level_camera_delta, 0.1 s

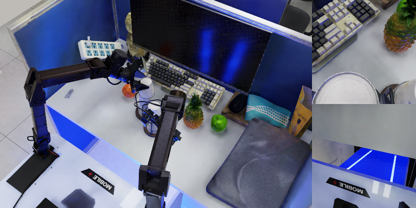R -2 1001 633, -35 92 19, 78 40 -49, 83. L -45 1013 902, 80 58 15, 18 0 -98, 58. Camera 1241, 0 79 61, 100 0 0

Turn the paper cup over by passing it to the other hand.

R500500500500500500499 L489482486499500502497
